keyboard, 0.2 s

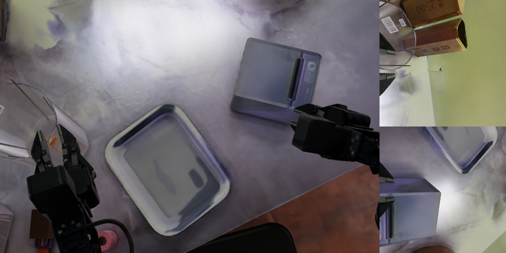R 201 809 173, -43 80 43, 25 -35 90, 18. L -210 706 119, -36 37 86, 93 9 35, 24. Camera 1006, 0 98 19, 100 0 0

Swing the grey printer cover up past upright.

L> a3 f3 w10 x1
